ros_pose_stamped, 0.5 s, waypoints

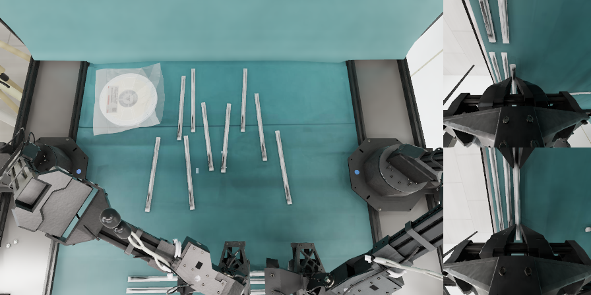R -255 -190 21, -1 21 -98, 100 0 -1, 7. L -257 -64 35, -2 -24 -97, 100 0 -2, 7. Camera -156 -16 796, 29 1 -96, 1 -100 -1
right_pose: {position: {x: -0.2555, y: -0.1900, z: 0.0206}, orientation: {x: -0.702, y: -0.704, z: -0.070, w: 0.078}}
right_gripper: {position: 0.0065}
left_pose: {position: {x: -0.2570, y: -0.0640, z: 0.0347}, orientation: {x: 0.700, y: 0.704, z: -0.091, w: 0.079}}
left_gripper: {position: 0.0071}

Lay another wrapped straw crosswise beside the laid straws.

right_pose: {position: {x: -0.2496, y: -0.1880, z: 0.0141}, orientation: {x: -0.700, y: -0.706, z: -0.074, w: 0.072}}
right_gripper: {position: 0.0043}
left_pose: {position: {x: -0.2520, y: -0.0597, z: 0.0144}, orientation: {x: 0.699, y: 0.707, z: -0.073, w: 0.075}}
left_gripper: {position: 0.0055}
